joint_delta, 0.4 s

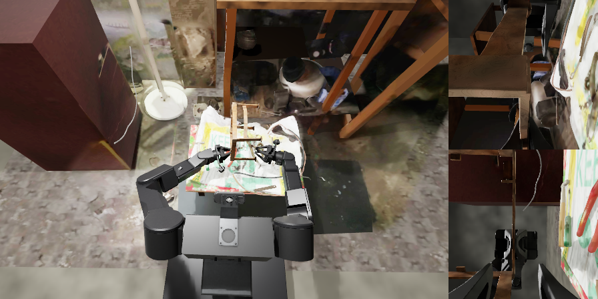R joints -25 20 13 -63 -113 4 71, 509 -150 156, 29 96 0, -1 0 -100, 39. L joints 45 -26 -77 69 -35 21 27, 499 -16 166, 31 -95 0, -1 0 -100, 3. Camera -136 12 1262, 51 1 -86, 3 -100 0

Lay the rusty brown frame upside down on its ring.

R475439534506538495452501 L500500500500500500500497
